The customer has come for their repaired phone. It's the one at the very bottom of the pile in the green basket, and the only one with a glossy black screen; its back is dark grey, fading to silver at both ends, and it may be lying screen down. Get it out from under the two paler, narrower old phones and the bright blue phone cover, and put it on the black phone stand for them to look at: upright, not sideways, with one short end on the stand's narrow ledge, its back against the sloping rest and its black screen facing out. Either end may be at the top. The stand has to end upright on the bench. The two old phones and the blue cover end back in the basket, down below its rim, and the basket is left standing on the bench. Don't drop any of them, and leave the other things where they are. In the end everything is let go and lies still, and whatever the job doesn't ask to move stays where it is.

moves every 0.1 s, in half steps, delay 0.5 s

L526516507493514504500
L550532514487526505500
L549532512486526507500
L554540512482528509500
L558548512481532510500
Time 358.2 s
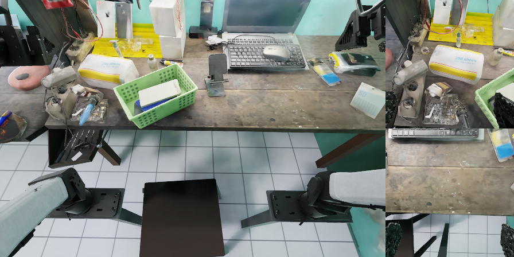C559 R590565342498589546600502499094 L413565344499557582600500502094

L549538508485528510500
L550540510483530511500
L557544509481532512500
L549538508483528511500
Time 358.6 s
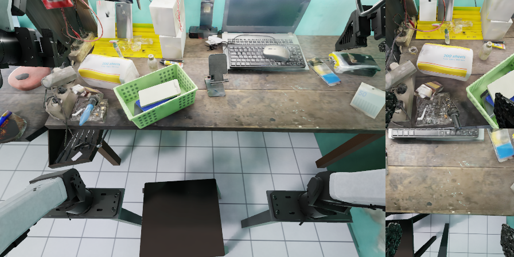C559 R590565342498589546600502499094 L420569346508561579599500489094

L552538509484530513500
L556536511484534513500
L548526509488530511500
L551526511488532511500
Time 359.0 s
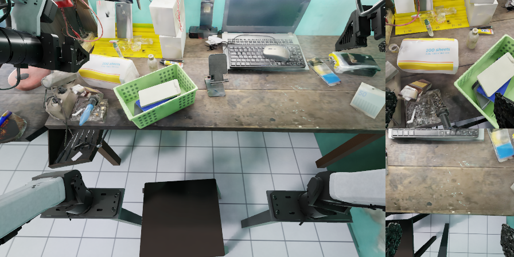C559 R590565342498589546600502499094 L428574348517567572597502475094

L559518514489536510500
L552510513493532508500
L558518515489534508500
L563520512487536509500
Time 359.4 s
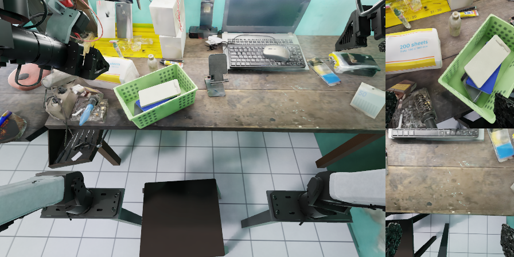C559 R590565342498589546600502499094 L438584350526577559591502458094

L557512510489532506500
L560520511486534507500
L562526510483538511500
L556516511487532509500
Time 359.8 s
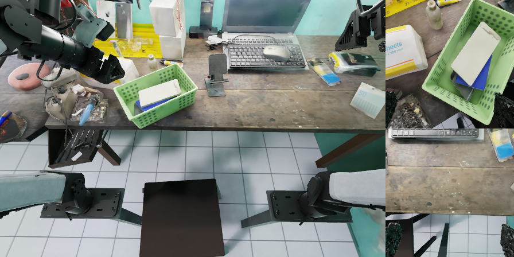C559 R590565342498589546600502499094 L445589352530582549584503446094

L552524509485532510500
L541520505486528512500
L544520511487528514500
L532516501489522513500
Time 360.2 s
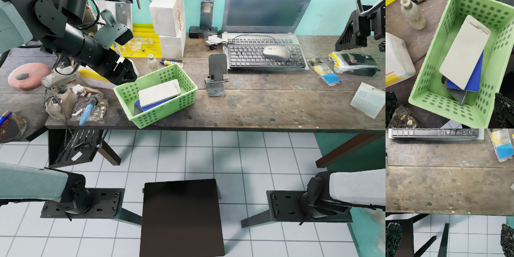C559 R590565342498589546600502499094 L454593356533587538574502433094

L522514499489518513500
L518510500489516513500
L517510502491516514500
L517514498490516512500
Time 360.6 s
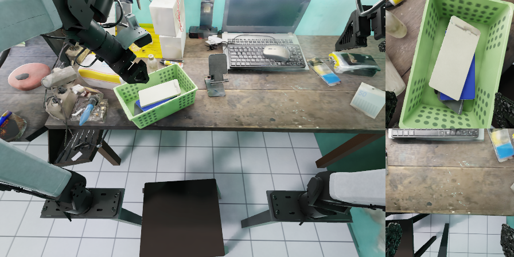C559 R590565342498589546600502499094 L462598359533590528564500423094

L513514495490514512500
L512510498490512512500
L512510498490512512500
L512510496490512512500
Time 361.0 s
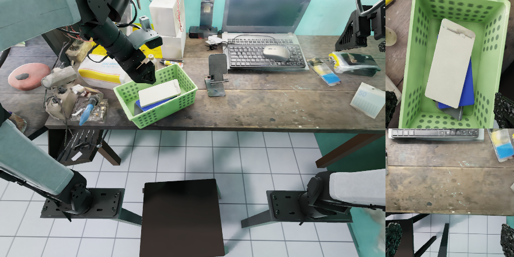C559 R590565342498589546600502499094 L465600360531592523560500420094

L508508494491510509500
L504506491493508508500
L501504488494506506500
L502502490494506506500
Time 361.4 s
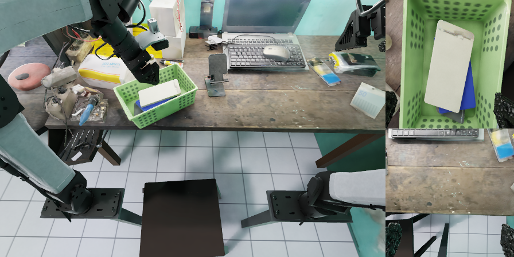C559 R590565342498589546600502499094 L468602362528594519555500417094

L502502490496506505500
L502502490496506505500
L503502492496506505500
L502500495
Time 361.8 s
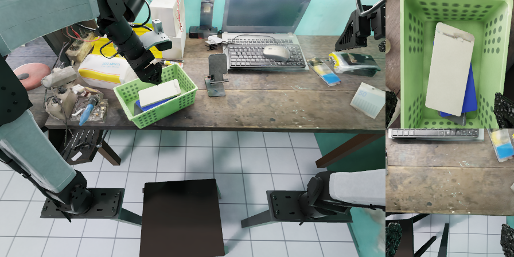C559 R590565342498589546600502499094 L469603363527595517554500416094

hold
hold
hold
hold
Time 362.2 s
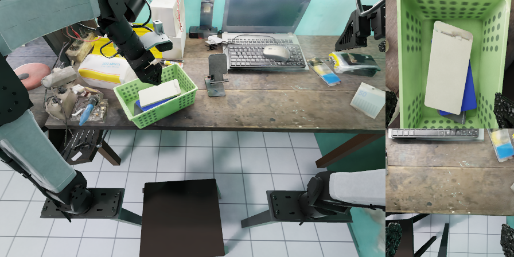C559 R590565342498589546600502499094 L469603362526595516552500415094

hold
hold
L504530500
L509560500502502499500
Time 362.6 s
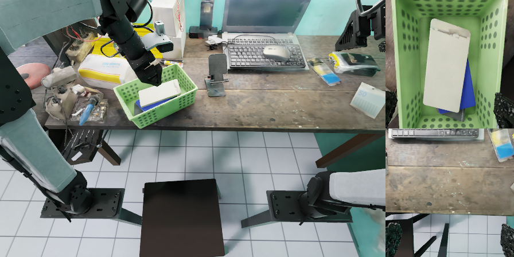C559 R590565342498589546600502499094 L469603361525596514551500414094

L510576497
L510584502502504499500
L511574512505502497500
L509570513505502497500
L508562511505502497500
L507552510505500497500
L506546506505500497500
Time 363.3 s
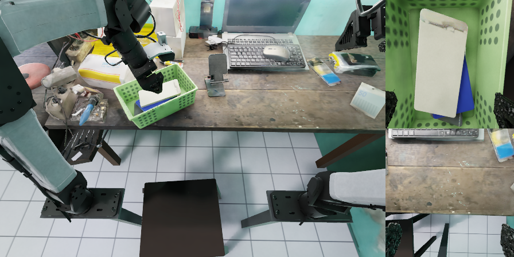C559 R590565342498589546600502499094 L469612359524597511550498413094

L505540504
L502538504
L502530504
L500530500
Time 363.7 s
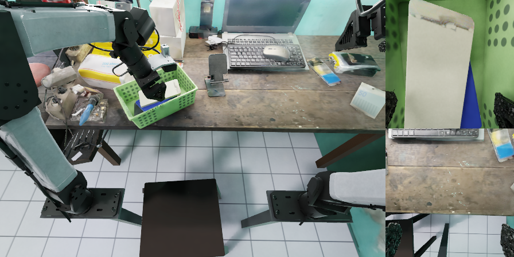C559 R590565342498589546600502499094 L470620360524596511549498413094

L499532498
L497536495
L497532495
L498526496
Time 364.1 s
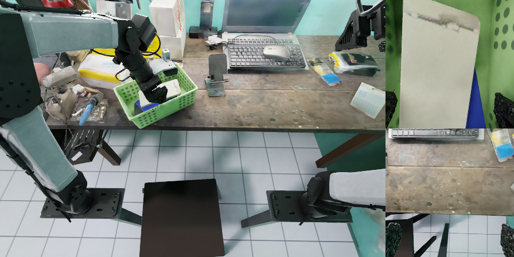C559 R590565342498589546600502499094 L470624360524596512549499413094

L499520498
L499518498
L498518496
L498516496
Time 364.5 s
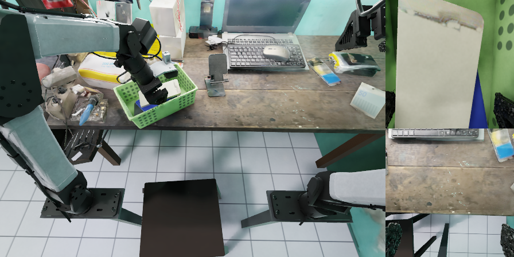C559 R590565342498589546600502499094 L470626360525596513549499413094

L500508500
hold
hold
hold
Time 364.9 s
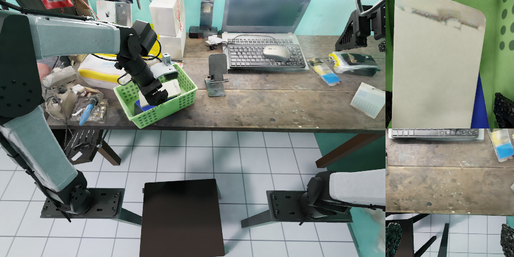C559 R590565342498589546600502499094 L470627360525596513549499413094

hold
hold
L499500498500500500493
L499500498500500500493
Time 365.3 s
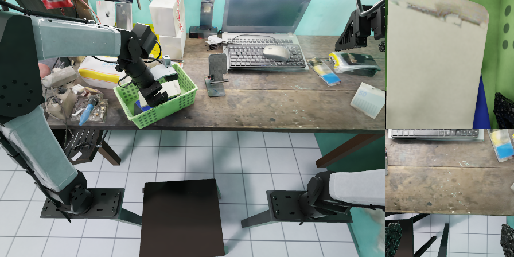C559 R590565342498589546600502499094 L470628360525596514549499413094

L499500498500500500486
L500498500500500500486
L500498500500500500486
L500498500500500500486
L500498500500500500486
L500498500500500500486
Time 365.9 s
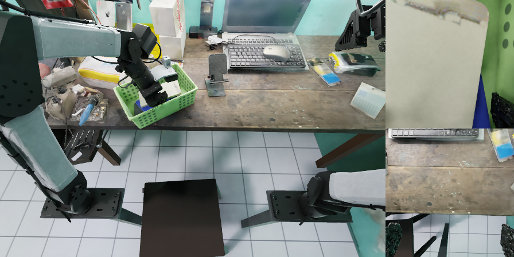C559 R590565342498589546600502499094 L470629360525596513549499413083

L500498500500500500493
L500498500500500500493
L500498500500500500493
hold
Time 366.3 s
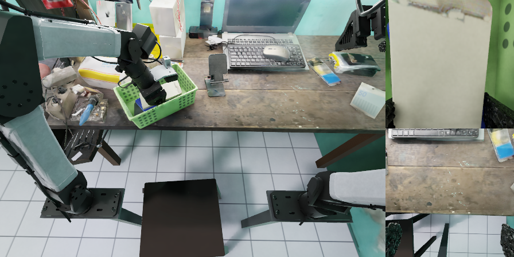C559 R590565342498589546600502499094 L470629360525596513549499413071

hold
hold
L499460498
L498422496
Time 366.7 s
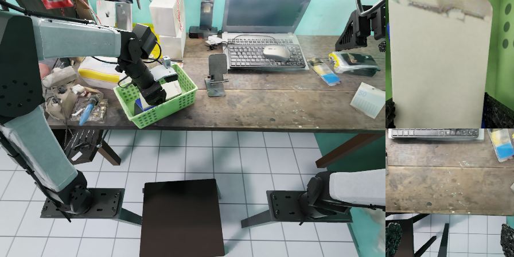C559 R590565342498589546600502499094 L470629360525596513549499413071

L498386496
L502356499505500497490
L530354493507504496490
L556360482507510496490
L578402472504512495490
L583440469501512497490
L580470476497508499490
L552484491
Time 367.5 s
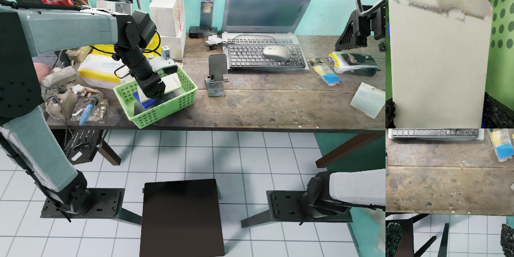C559 R590565342498589546600502499094 L471616361524596512549499413070

L555490498499502498490
L563486499501504497490
L585482498503508496490
L569480498503506496490
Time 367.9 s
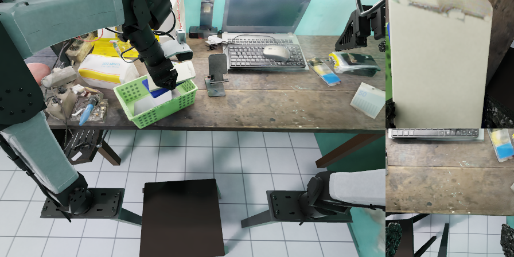C559 R590565342498589546600502499094 L483605357526596512540500408070

L566484497501504497490
L566484497501504497490
L581484500503506496490
L565484495503504496490
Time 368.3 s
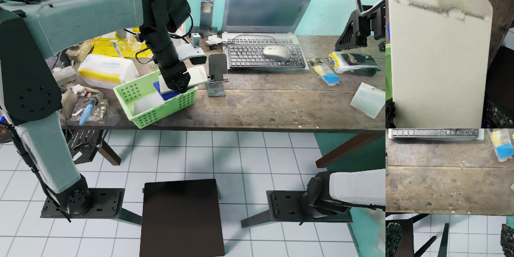C559 R590565342498589546600502499094 L495606355525596508534499406070

L564486493501506497490
L565484495501506497490
L582484497501508497490
L562488494
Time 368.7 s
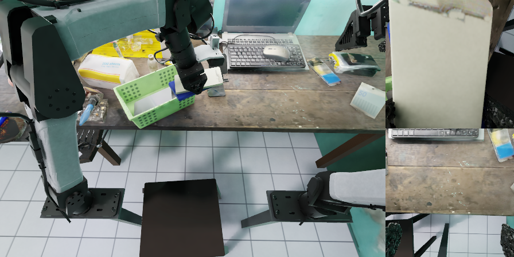C559 R590565342498589546600502499094 L506606354526596507528499404070

L553508488498504501490
L546526489498502501490
L547530495500502500490
L538548498
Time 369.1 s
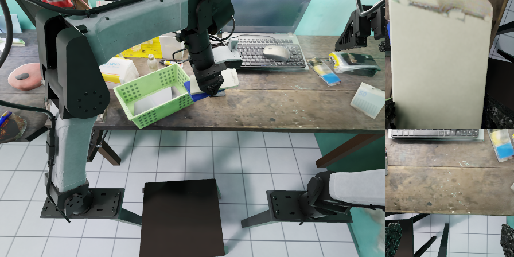C559 R590565342498589546600502499094 L518606353527596506523500403070

L527558504
L520550512505496493490
L516552517506496490490
L523548522509496486490
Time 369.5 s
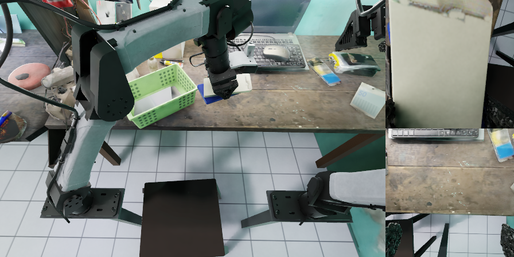C559 R590565342498589546600502499094 L526611350525597503518498402070

L522542520509496486490
L522536520510496485490
L524534524510496485490
L523530522509496486490
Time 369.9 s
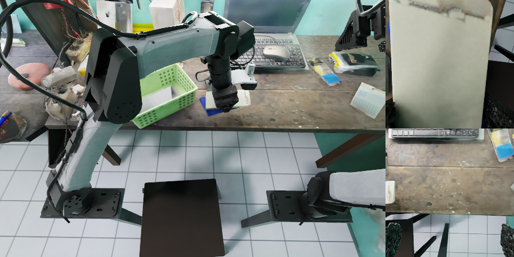C559 R590565342498589546600502499094 L526623348522598500517496401070

L521518523510496488490
L517512518508496489490
L508514511503496494490
L504512507502496495518
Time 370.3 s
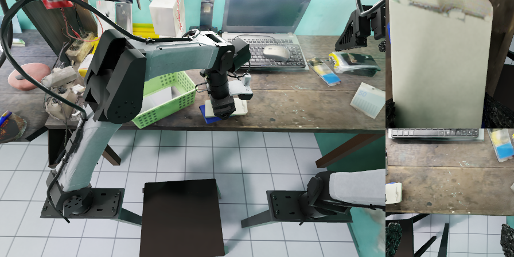C559 R590565342498589546600502499094 L526633348522597500517496401070

L501512506501496497519
L500512504501496497514
L496512502
L495512503
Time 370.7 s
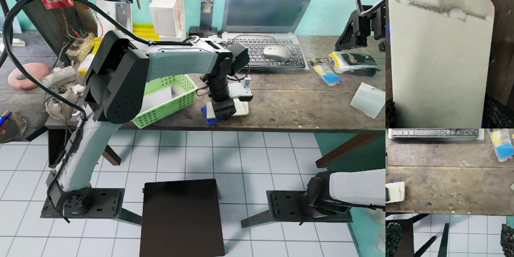C559 R590565342498589546600502499094 L528636350526596504517499401070

L494512501
L486470494
L478426489
L476384488498494501500
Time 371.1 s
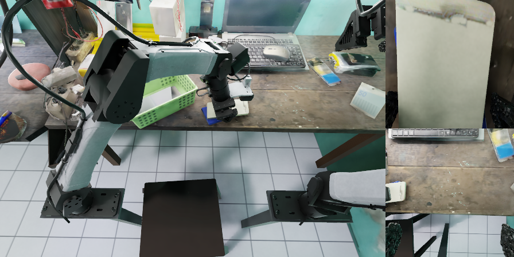C559 R590565342498589546600502499094 L529636350528596505516500401087

L480340492499494498500
L494352501503494494500
L468354503503490494500
L433370497499484498500
L411396502498482501506
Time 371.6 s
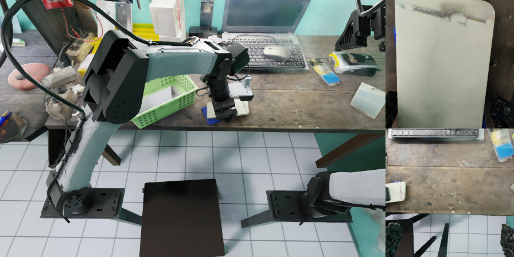C559 R590565342498589546600502499094 L528635349526596504517499401087

L399412515501478497507
L394434518501478497500
L391458512499478498500
L400468512501480497500
